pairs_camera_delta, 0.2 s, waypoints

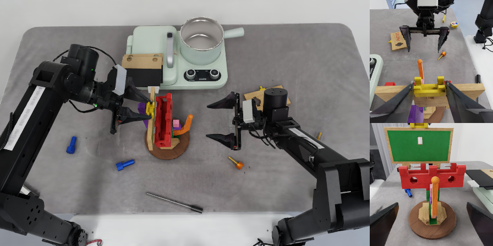R 76 -5 782, -99 2 16, 5 -90 43, 90. L -97 -35 677, 83 25 50, -1 90 -44, 38. Camera 873, 0 -42 -91

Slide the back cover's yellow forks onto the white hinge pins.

R: position x=+0 y=+0 z=+0 rotation rx=+0.0 ry=+0.0 rz=-0.1 grip=+1 | L: position x=+4 y=-3 z=-2 rotation rx=+0.9 ry=+1.4 rz=-0.2 grip=-37
